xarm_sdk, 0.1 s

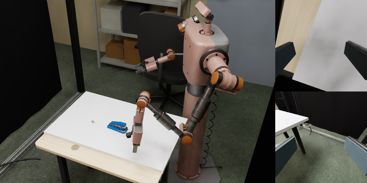R 376 -417 104, 94 0 -33, 1 -100 2, 78. L 474 401 86, 13 1 -99, -7 -100 -2, 78. Camera 586 1622 1294, -9 -82 -56, -99 11 0
right.set_servo_cartesian([375.8, -416.8, 104.3, 177.3, -70.6, 3.1])
right.set_gripper_position(848)
left.set_servo_cartesian([474.0, 400.9, 85.6, -178.9, -7.6, -4.2])
left.set_gripper_position(850)

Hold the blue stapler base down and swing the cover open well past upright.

right.set_servo_cartesian([375.7, -416.8, 104.2, 177.3, -70.5, 3.0])
left.set_servo_cartesian([490.0, 361.4, 70.0, -178.8, -16.2, -11.2])
